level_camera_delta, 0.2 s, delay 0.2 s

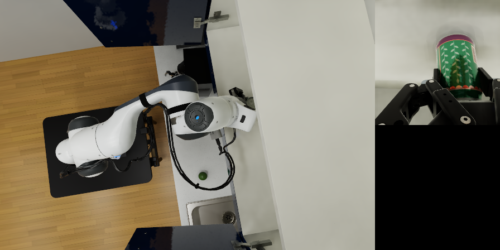R 229 692 121, 59 78 21, -33 0 94, 55. Camera 1394, 0 100 7, 100 0 0

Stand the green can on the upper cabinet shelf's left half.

R499503500500500501532
